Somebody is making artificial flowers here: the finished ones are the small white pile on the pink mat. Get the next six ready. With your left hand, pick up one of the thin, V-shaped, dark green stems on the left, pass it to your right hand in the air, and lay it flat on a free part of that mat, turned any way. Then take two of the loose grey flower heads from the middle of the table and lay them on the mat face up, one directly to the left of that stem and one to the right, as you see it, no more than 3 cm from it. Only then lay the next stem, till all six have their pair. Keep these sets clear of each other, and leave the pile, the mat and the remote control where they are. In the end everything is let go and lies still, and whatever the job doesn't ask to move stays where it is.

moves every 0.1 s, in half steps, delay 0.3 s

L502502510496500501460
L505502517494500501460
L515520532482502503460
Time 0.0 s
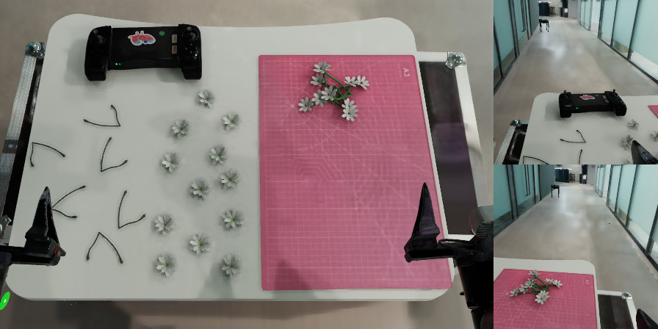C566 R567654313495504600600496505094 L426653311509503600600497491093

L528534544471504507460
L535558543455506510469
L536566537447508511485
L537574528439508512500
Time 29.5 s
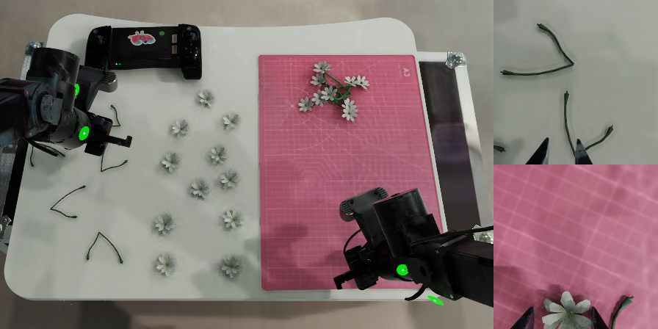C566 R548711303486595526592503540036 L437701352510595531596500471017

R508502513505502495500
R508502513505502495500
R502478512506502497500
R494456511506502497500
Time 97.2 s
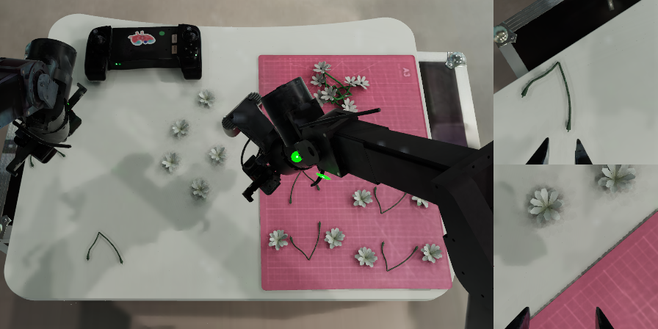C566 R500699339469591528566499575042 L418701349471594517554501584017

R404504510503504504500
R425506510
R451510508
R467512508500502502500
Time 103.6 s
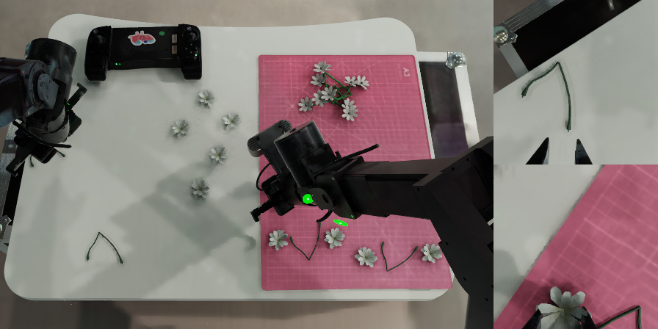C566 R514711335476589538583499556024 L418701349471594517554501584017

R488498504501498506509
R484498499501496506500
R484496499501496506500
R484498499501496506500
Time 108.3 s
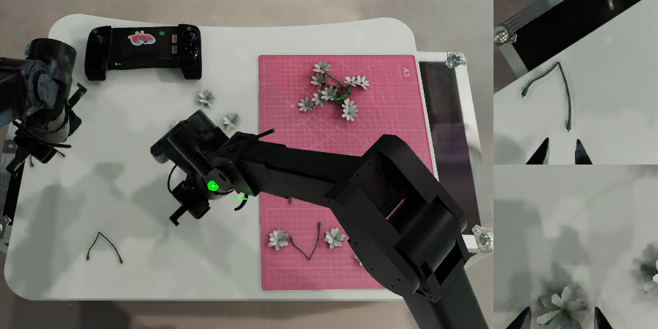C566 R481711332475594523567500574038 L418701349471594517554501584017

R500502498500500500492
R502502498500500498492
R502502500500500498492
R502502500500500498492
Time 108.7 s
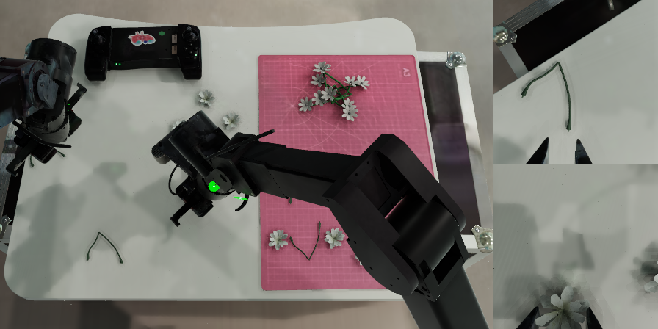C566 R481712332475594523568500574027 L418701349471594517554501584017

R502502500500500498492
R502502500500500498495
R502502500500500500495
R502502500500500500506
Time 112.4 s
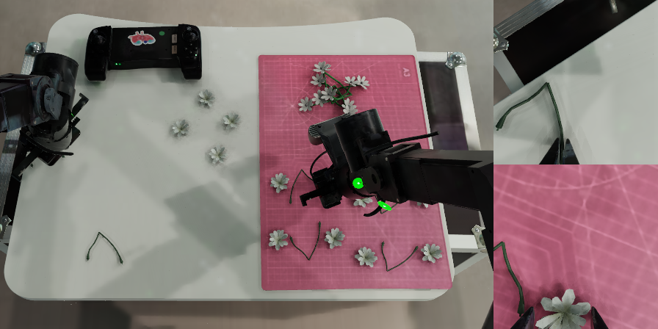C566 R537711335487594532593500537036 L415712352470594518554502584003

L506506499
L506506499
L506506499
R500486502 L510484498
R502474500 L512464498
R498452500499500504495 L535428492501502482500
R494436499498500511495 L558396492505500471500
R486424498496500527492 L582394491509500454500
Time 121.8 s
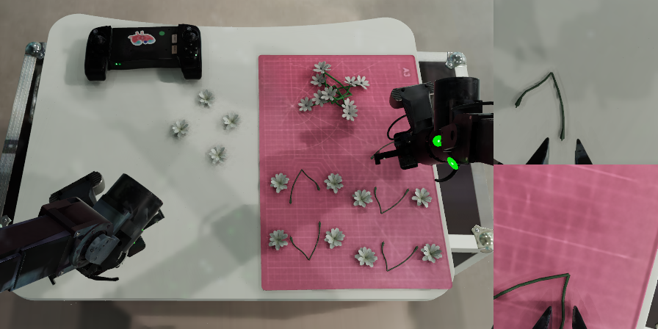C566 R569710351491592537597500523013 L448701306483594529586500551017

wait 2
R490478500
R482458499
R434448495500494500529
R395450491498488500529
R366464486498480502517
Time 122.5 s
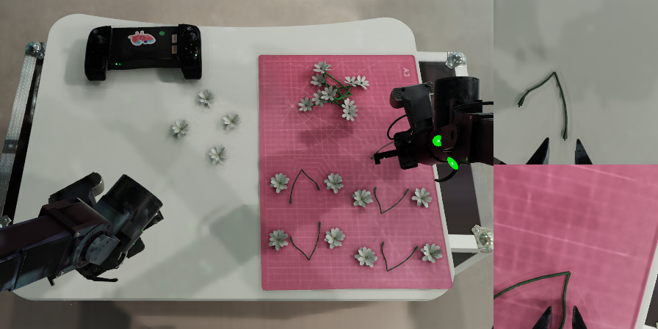C566 R568707351491592537597500523013 L448701305482594528586501552017

R364472486498478502500
R362480486500476500500
R362486488500474500500
R360496487500472500500
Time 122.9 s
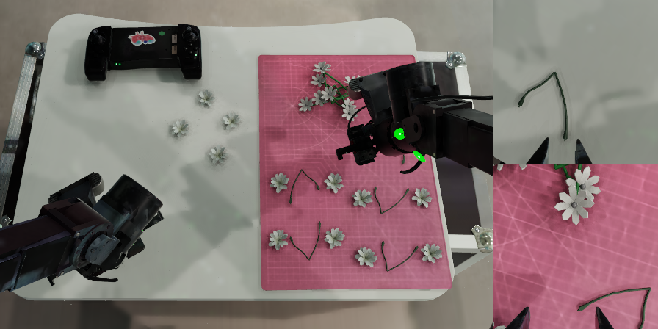C566 R545700350486592536594501535041 L448701305482594528586501552017

R362498486500472500500
R367500490500476500500
R369502491500478500500
R391508492500484498500
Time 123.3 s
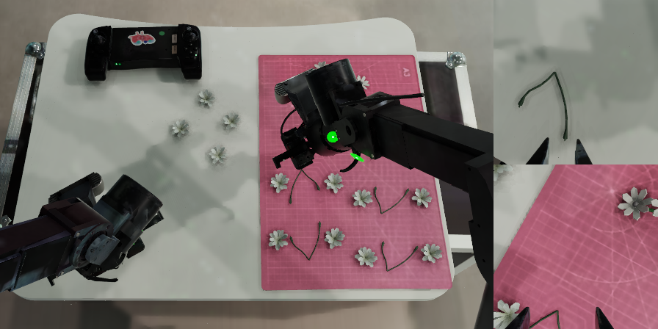C566 R517698348479591534585500553041 L448701305482594528586501552017

R412510492500488498500
R442514495498492498500
R464514500
R484510503
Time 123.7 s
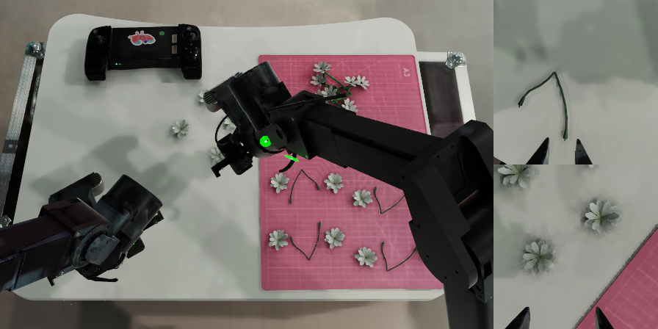C566 R494699346474591532577500563041 L448701305482594528586501552017

R496504503
hold
hold
hold
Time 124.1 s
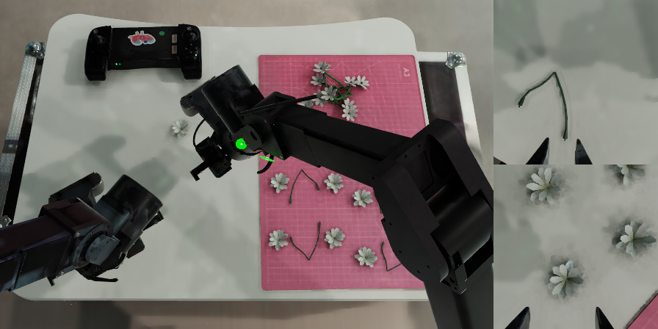C566 R490701346474591531576500564041 L448701305482594528586501552017

R497520505
R492542512
R492552512
R492548512
R492528512
R493518507
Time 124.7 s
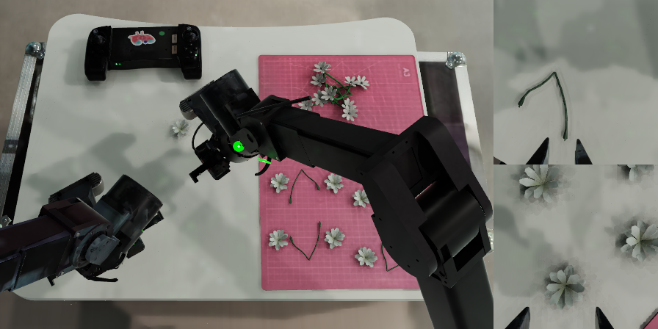C566 R490708347475592529577500564041 L448701305482594528586501552017

R495506507
R497502505
R498502502502500500495
R498502500500498500495
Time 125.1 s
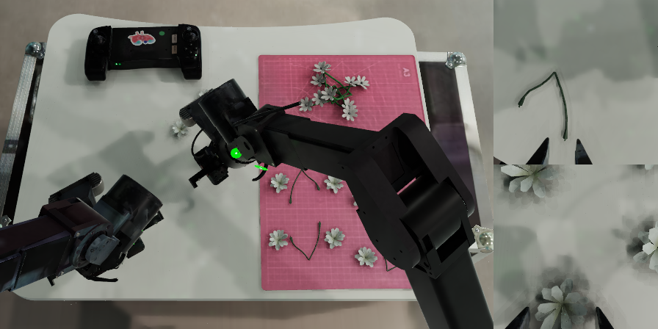C566 R489712348474592530577500564041 L448701305482594528586501552017

R500502500500500500492
R500502500500500500492
R500502500500500500492
R500502500500498500492
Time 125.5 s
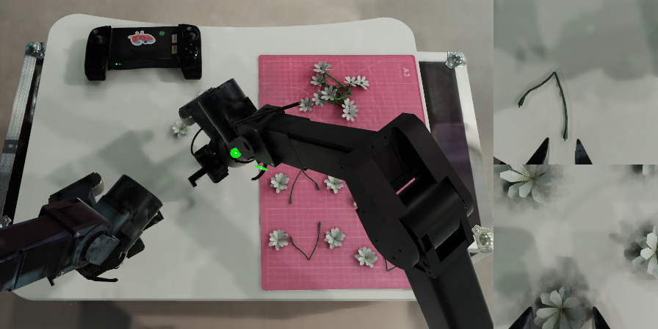C566 R488712348474592531577500564035 L448701305482594528586501552017

R502502500500500500492
R502502498500500500492
R502502498500500498492
R502502500500500498492
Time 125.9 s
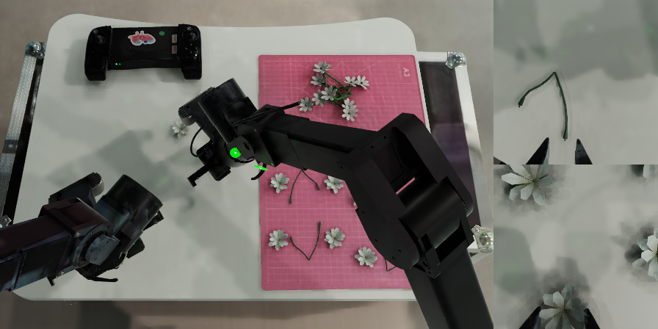C566 R488712348474591531577500564024 L448701305482594528586501552017

R504502499500500498495
R504502499500500498495
R504502499500500498506
R502502498
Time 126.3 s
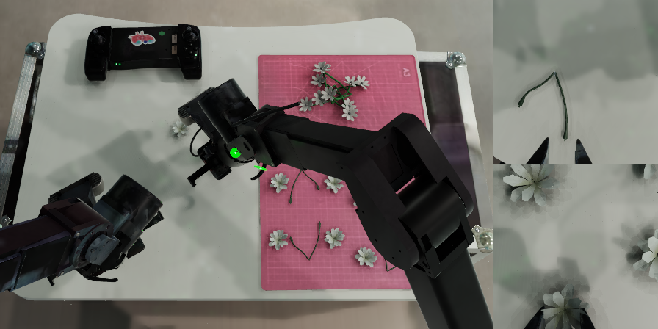C566 R488711348473591531577500564022 L448701305482594528586501552017

hold
hold
hold
R508480499
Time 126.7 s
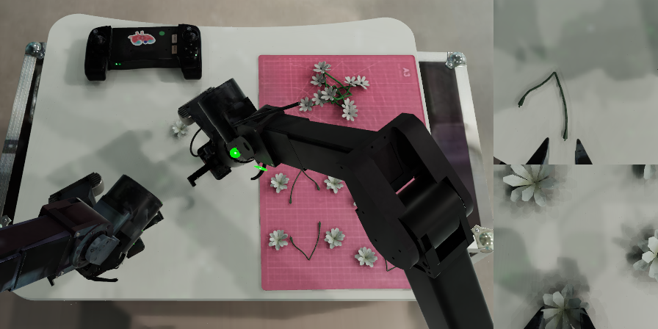C566 R488711348474591531577500564022 L448701305482594528586501552017

R514460498
R553442501500506500500
R583426513503514506500
R615440519505526505500
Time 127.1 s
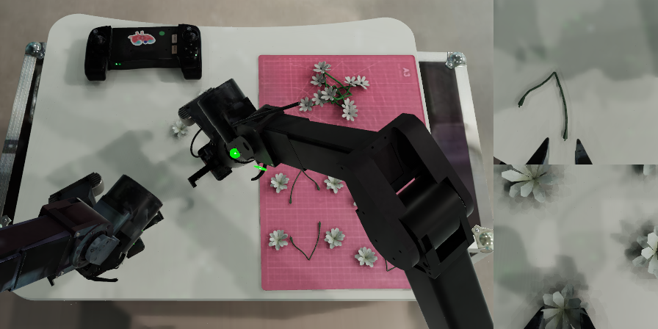C566 R490711347477593529577499564022 L448701305482594528586501552017

R623458518503532506500
R624476516505536507500
R623480520507540507500
R619488523507538507500
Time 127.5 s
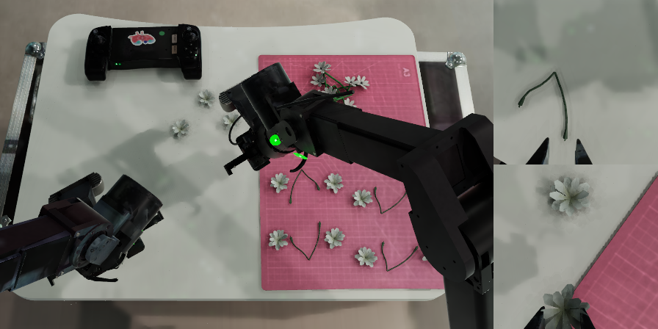C566 R511702348482593532585498553022 L448701305482594528586501552017

R615496523507536507500
R597508522507528507500
R581516521509520507500
R548520520509508507500
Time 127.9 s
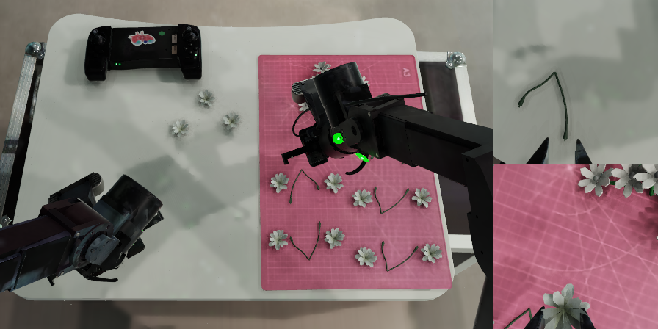C566 R536702349490593535595498530022 L448701305482594528586501552017

R525522518509500505500
R505520517507498505500
R496514515507498505500
R492506515507498505500
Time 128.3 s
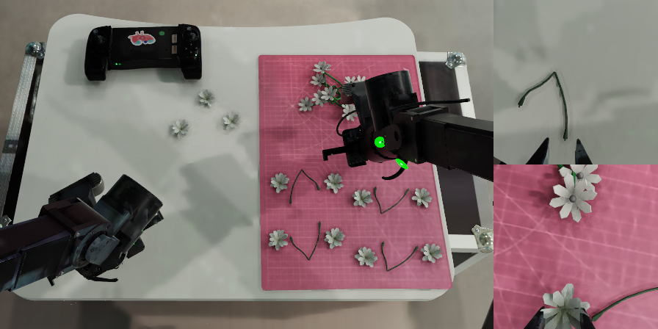C566 R550708350494593537598498520022 L448701305482594528586501552017

R492502513507498505500
R492498512507498505500
R492496512505498505500
R491496510505498505515
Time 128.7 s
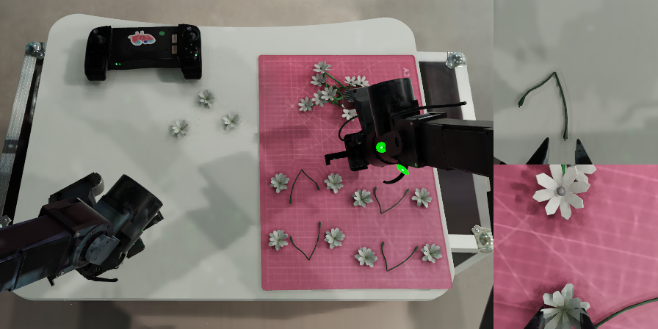C566 R550711351494592538598498521022 L448701305482594528586501552017

R493496509505498503515
R491496508505498503510
R489496508503498506500
R489496506503498506500
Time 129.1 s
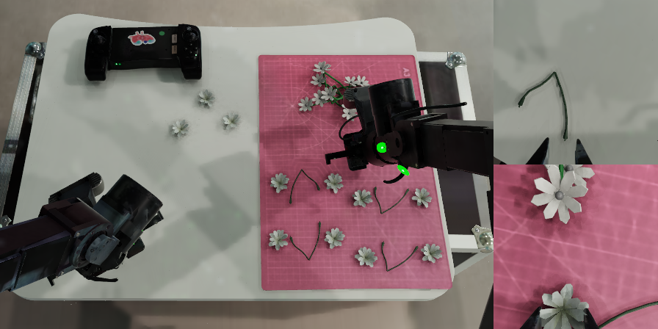C566 R551711351494592539598498520034 L448701305482594528586501552017

R491496506
R495496505
R499496504
R501496504
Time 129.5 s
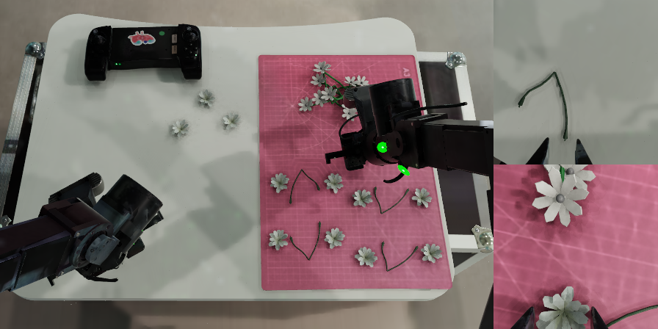C566 R550711352492592539598500521036 L448701305482594528586501552017

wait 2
R490476504
R482452503
R435438511502490500507
R395440515502482502507
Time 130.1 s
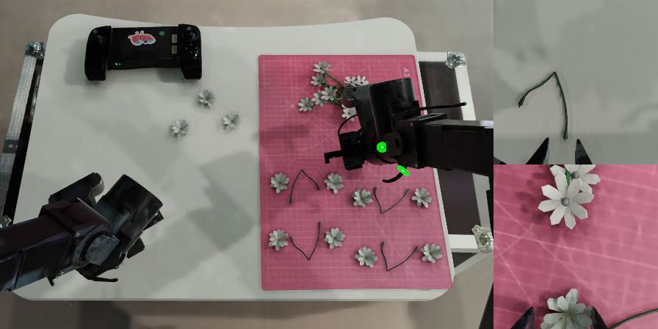C566 R549710352492592539598500521036 L448701305482594528586501552017

R365460516502472502500
R361478517502468500500
R363494517502468500500
R363498519502468500500
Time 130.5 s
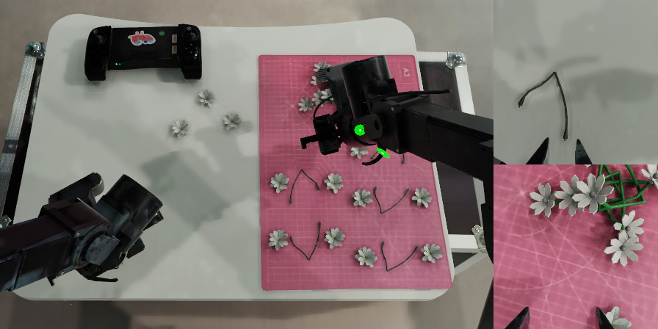C566 R531698356485590542594500533042 L448701305482594528586501552017

R386504519502474500500
R403508516502480500500
R437514510500488498500
R461516509500494498500
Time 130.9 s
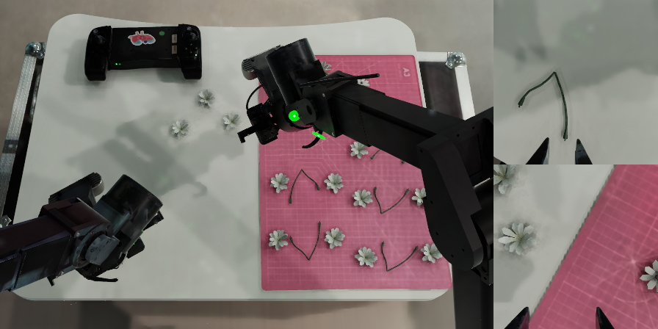C566 R504698361476588540586500551042 L448701305482594528586501552017

R486512502
R498504502
hold
hold
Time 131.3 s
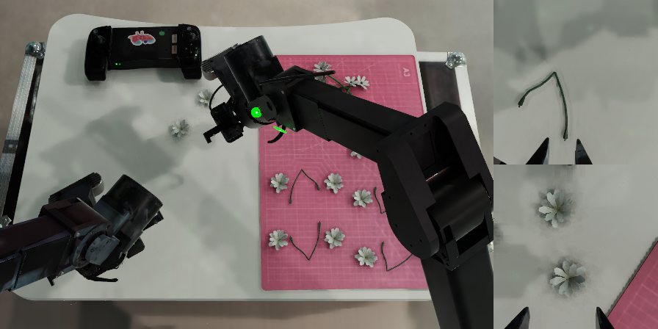C566 R495701362473588538583501556042 L448701305482594528586501552017

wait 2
R499522508
R494542515
R495552517
R497546517
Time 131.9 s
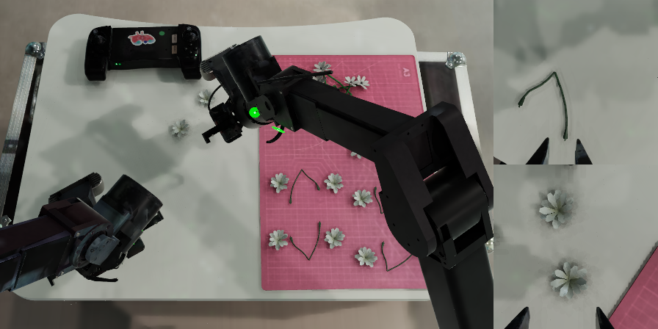C566 R495701363474588538583500556042 L448701305482594528586501552017

R496528515
R496516511
R495504507
R499502504
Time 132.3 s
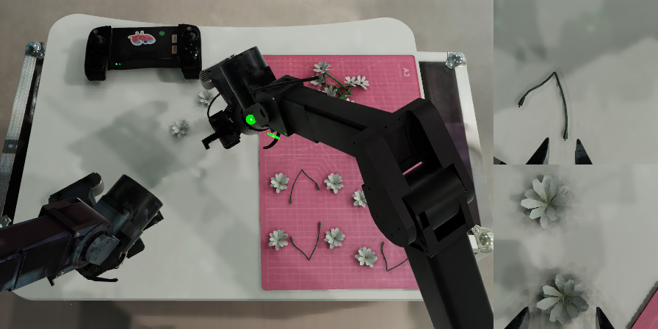C566 R495711364475589537583500556042 L448701305482594528586501552017

R500502500500500500495
R500502500500500500495
R500502500500500500492
R500502500500500500492
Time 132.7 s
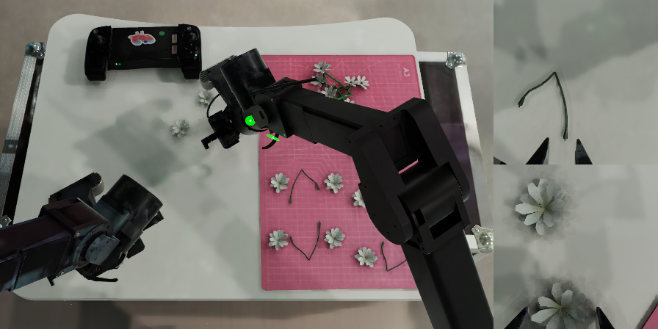C566 R494712365474589538583500556041 L448701305482594528586501552017

R500502500500500500492
R502502500500500500492
R502502500500500500492
R502502500500500500492
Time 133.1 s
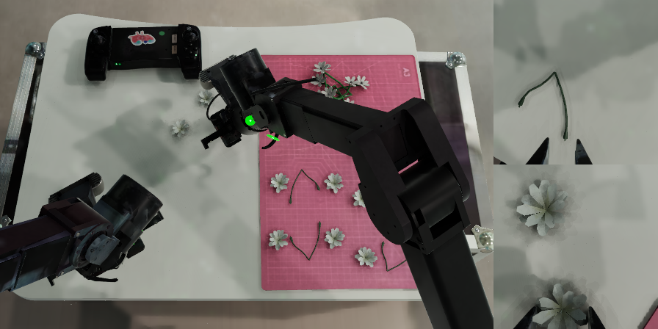C566 R494712365474589538583500556030 L448701305482594528586501552017

R502502500500502498492
R502502500500502498492
R504502499500500498495
R502502500500500498495
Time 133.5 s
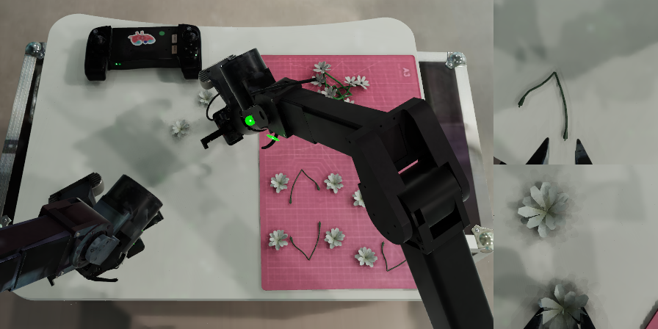C566 R494712365473588539583500556022 L448701305482594528586501552017

R502502500500500500506
hold
hold
hold
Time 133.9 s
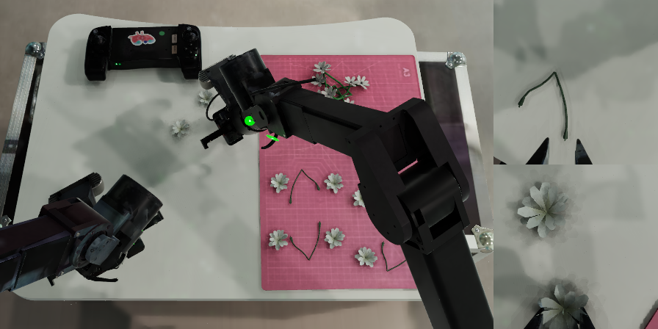C566 R494711365474588539583500556022 L448701305482594528586501552017

R510480498
R519458495
R565444487498508500500
R595432486502512502500
R622442488503522504500 L500510500
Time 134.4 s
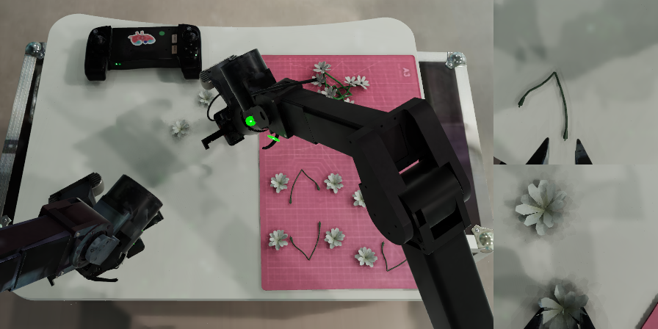C566 R496711364475589538583500556022 L448701305482594528586501552017

R628456487505530505500 L500520502
R630468487505536505500 L499534504
R630472489507540505500 L499540508
R632480490507542505500 L501538508
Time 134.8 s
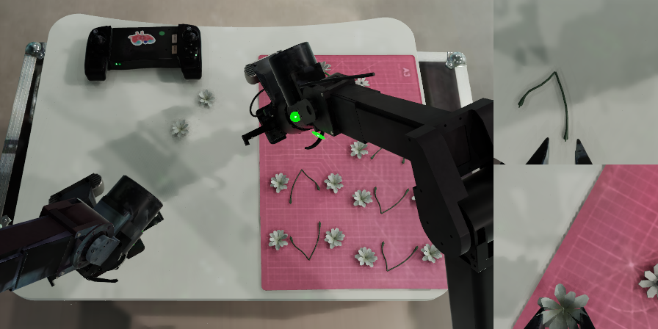C566 R519702360482590539590499544022 L448703305482594528586502551017

R632486490507544505500 L503532508
R630494491507540505500 L503522506
R630498491507536505500 L503516504
R612506494507526503500 L505512503
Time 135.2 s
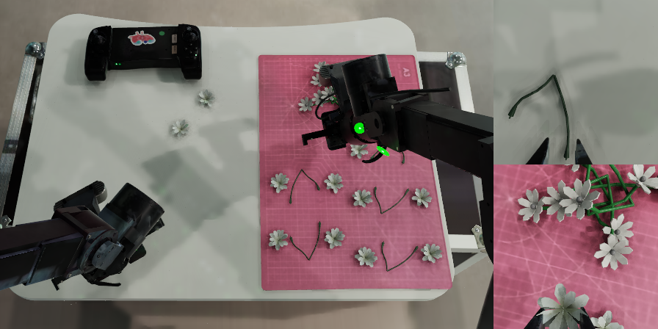C566 R546701355494590543598499518022 L447710305481594528586502552017

R595512496507518503500 L503510504
R563518502509506503500 L503506504
R539524506507498503500 L504506501
R516522510507496503500 L504506499499502496495
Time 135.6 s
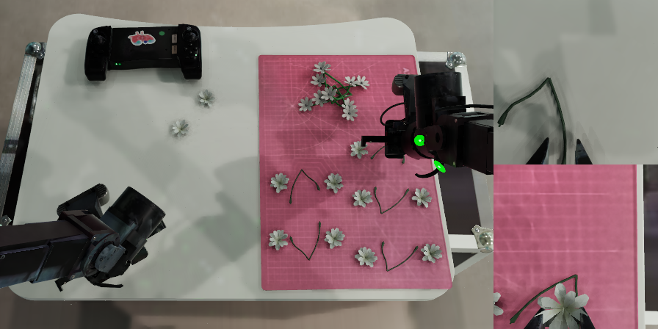C566 R570704352503590544600498496022 L447712306481594529586501552017

R502516510507496503500 L504506499499502496495
R494508511507496503500 L504506499499502496493
R494504511505496503500 L506506499499500496494
R494498511505498503500 L508506499499500494495
